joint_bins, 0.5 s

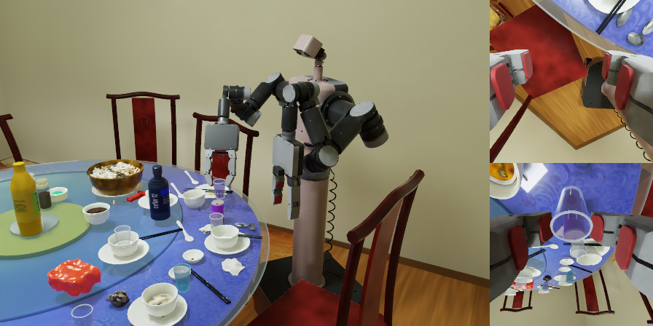R joints -36 114 -146 73 34 -87 10, 476 52 134, 22 46 -86, -87 50 4, 48. L joints -148 -72 115 -115 -72 147 -72, 344 424 169, 1 -1 -100, 3 -100 1, 106. Camera 951 1677 850, -32 -88 -34, -94 34 0

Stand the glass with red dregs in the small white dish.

138 119 134 122 137 130 125 113 128 128 128 128 128 128 128 255
